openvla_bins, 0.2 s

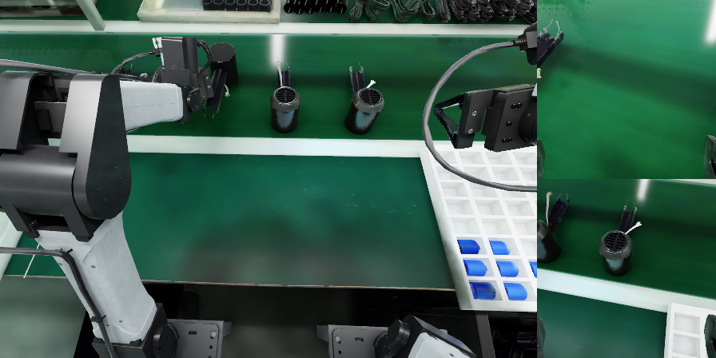R 287 -103 371, -13 -42 90, 98 -17 7, 98. L -225 -232 658, -39 -41 82, 91 -30 28, 97. Camera 571, -1 -45 -89

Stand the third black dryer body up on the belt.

128 128 128 128 128 128 255 146 121 129 120 144 147 254
